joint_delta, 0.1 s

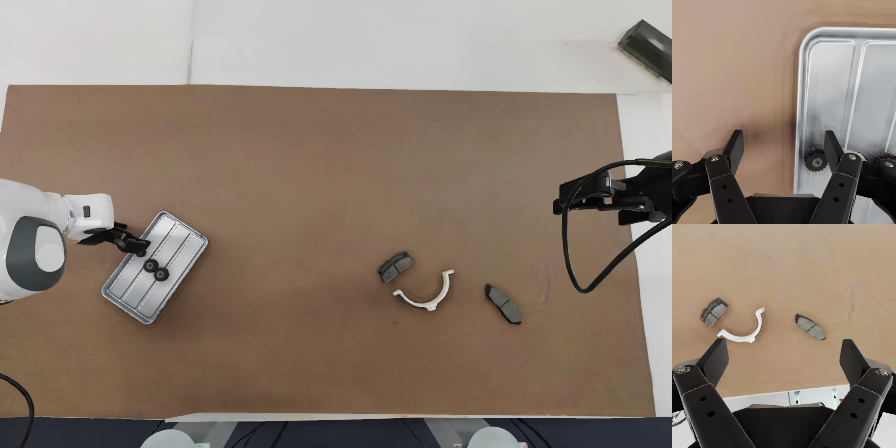R joints -1 1 6 -94 1 91 15, 548 -352 337, -8 0 -100, -15 -99 1, 88. L joints -1 14 6 -125 -9 136 47, 537 477 15, -6 -8 -99, -52 -85 10, 73. Camera 472 11 764, 13 -2 -99, 1 -100 2

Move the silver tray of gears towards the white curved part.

L497509497499497510499499
